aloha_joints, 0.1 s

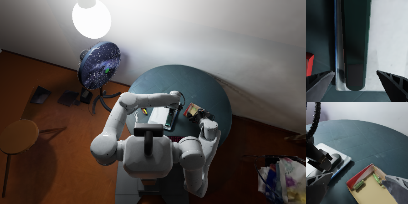R joints -118 -78 125 -134 -2 48 48, 359 -312 176, 79 20 -58, 26 -96 3, 79. L joints 8 -100 19 -63 26 -22 -62, 430 -170 74, 24 -7 -97, 25 97 -1, 67. Camera -191 -12 1305, 48 0 -88, 3 -100 2
[0.136, -1.752, 0.340, -1.101, 0.447, -0.380, -1.078, 0.85, -2.055, -1.370, 2.181, -2.346, -0.035, 0.842, 0.845, 1.00]

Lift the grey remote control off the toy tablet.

[0.133, -1.762, 0.348, -1.093, 0.450, -0.380, -1.079, 0.86, -2.055, -1.370, 2.181, -2.346, -0.035, 0.842, 0.845, 1.00]
